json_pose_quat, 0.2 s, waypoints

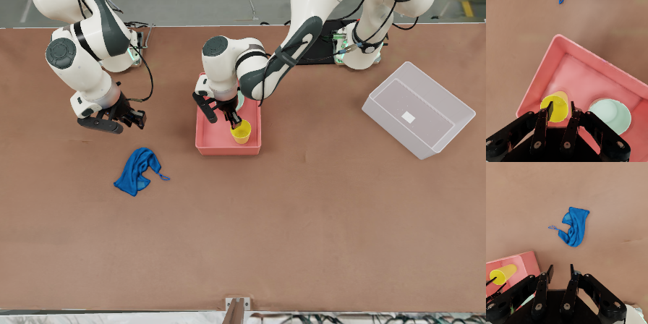R 409 -329 212, 2 8 -100, -24 -97 -8, 42. L 359 -17 118, 13 6 -99, -85 -51 -14, 43. Camera 834 43 1081, -32 -2 -95, 0 100 -2
{"right": {"position": [0.409, -0.329, 0.212], "rotation": [0.042, -0.992, 0.120, -0.004], "gripper": 0.042}, "left": {"position": [0.359, -0.017, 0.118], "rotation": [0.057, -0.869, 0.490, -0.044], "gripper": 0.043}}

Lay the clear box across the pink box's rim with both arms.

{"right": {"position": [0.410, -0.329, 0.212]}, "left": {"position": [0.349, -0.004, 0.165], "rotation": [0.055, -0.864, 0.499, -0.029], "gripper": 0.046}}
